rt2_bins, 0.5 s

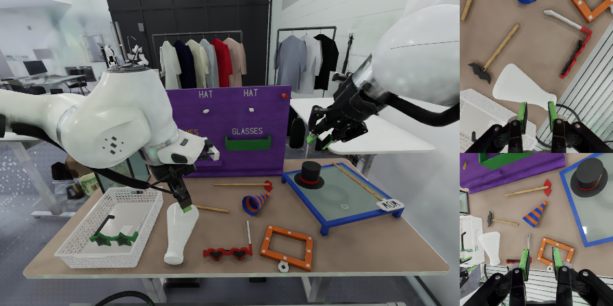R 403 -232 321, 41 31 -85, -1 -94 -35, 32. L 333 122 189, 17 -8 -98, -86 -50 -11, 30. Camera -74 -17 558, 88 2 -48, 1 -100 -4

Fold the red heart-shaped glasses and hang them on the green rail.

0 126 132 126 143 129 128 155 112 99 100 138 143 82 161
